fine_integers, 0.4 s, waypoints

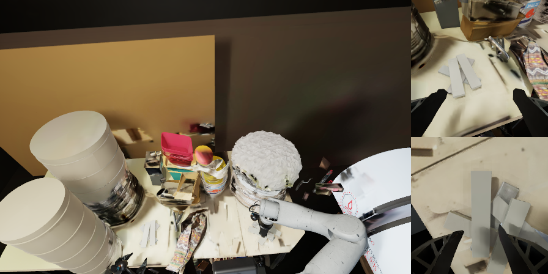R 351 -245 81, 0 -2 -100, 91 -42 1, 48. L 252 407 173, 75 -30 -59, -37 -93 0, 82. Camera -63 68 1275, 70 -4 -71, -9 -100 -3
35104,-24543,8061,26340,16834,-64,4780,25195,40698,17332,26091,-4927,13340,8220

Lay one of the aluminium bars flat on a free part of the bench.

35158,-24780,3105,26366,16820,-69,4683,25195,40698,17332,26091,-4927,13340,8220
